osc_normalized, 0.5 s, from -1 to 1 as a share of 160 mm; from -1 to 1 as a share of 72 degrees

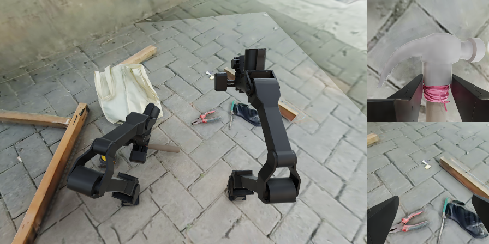R 351 -211 282, 78 0 -63, 1 -100 2, 86. L 209 175 39, 15 21 -97, 98 -17 11, 27. Camera -172 18 827, 53 -3 -85, -5 -100 1

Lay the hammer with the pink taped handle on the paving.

[0.000, 0.000, 0.000, 0.000, 0.000, 0.000, -1.00, -0.013, 0.050, 0.140, -0.001, -0.002, 0.023, 1.00]
